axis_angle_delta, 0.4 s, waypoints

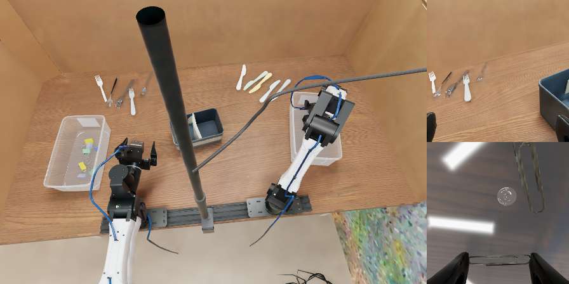R 313 -486 16, -6 0 -100, 12 -99 -1, 49. L 242 219 182, 98 -14 -12, -17 -97 -19, 93. Camera -188 -23 965, 46 -2 -89, -9 -100 -2

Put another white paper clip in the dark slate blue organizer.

right position: 0.1 0.0 9.2; rotation: 0.10 -0.99 -0.11 4.5; gripper: 4.5
left rotation: 0.25 -0.96 -0.11 0.1
